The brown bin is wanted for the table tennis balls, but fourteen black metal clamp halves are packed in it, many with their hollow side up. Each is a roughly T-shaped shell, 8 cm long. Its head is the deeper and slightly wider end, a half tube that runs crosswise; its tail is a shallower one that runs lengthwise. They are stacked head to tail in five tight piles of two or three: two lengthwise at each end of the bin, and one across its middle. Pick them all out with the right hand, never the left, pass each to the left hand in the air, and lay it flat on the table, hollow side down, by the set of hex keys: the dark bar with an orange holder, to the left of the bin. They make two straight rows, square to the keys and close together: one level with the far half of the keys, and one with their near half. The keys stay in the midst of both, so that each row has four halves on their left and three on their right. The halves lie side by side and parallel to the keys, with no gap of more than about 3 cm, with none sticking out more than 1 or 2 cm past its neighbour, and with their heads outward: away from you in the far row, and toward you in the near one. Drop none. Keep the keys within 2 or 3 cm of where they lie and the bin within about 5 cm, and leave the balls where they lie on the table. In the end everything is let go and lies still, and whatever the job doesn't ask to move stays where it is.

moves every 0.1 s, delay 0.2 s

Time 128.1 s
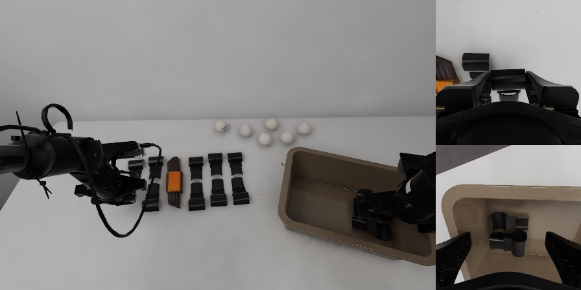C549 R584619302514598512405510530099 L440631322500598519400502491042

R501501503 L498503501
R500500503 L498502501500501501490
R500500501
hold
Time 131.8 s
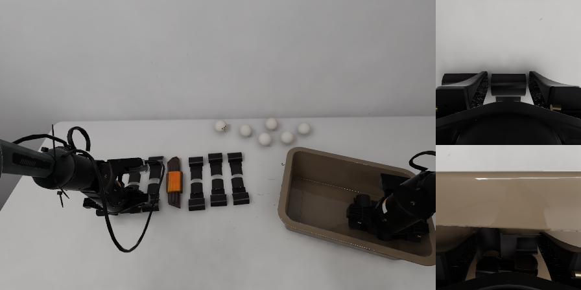C549 R588642306514598514405509531080 L438644321498598520400500492051

R499495500 L501498498
R499490500 L501496498
R497475499 L502485496
R495462498501501499490 L502474494
R488446494501501502490 L515464489497493494500
R480435489500500505490 L528460484494486488500
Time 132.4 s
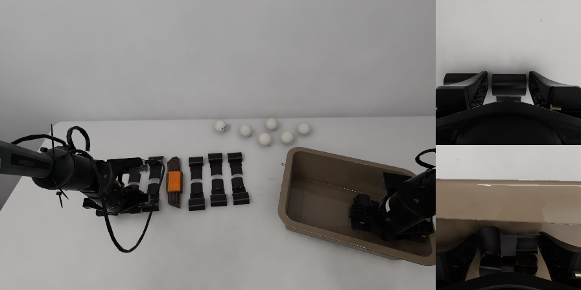C549 R588640305514598513405509530080 L439643321498598520400500492051

R461442480499497516490 L545464484491480481540
R444453473498495526490 L557470486490476476540
R431463473500491534490 L565471487488476473528
R425466478503489537490 L569469487487477472508
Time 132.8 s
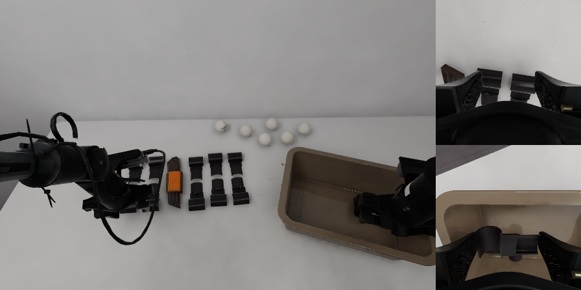C549 R581620300506599512405502531080 L448633315508599512403511477076

R427466485508488537490 L572462487486479470500
R430466487510488537490 L574458487486481469500
R436461492514490536490 L573451488485483469500
R440456496517491535490 L572447488485485469500
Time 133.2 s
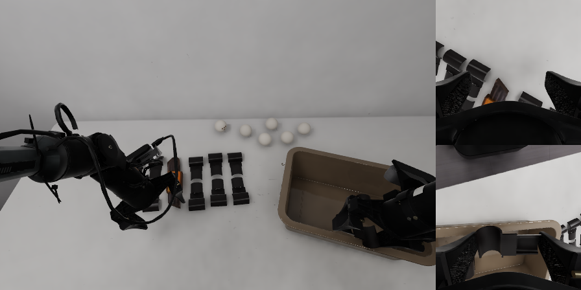C549 R558610292466593513409464520080 L469625310535594503420531450093

R448449501521494534490 L568441488485488469500
R454444504524496533490 L566437487485490468500
R463439507526498532490 L561432487485492468500
R470436508528500530490 L558428487485494468500
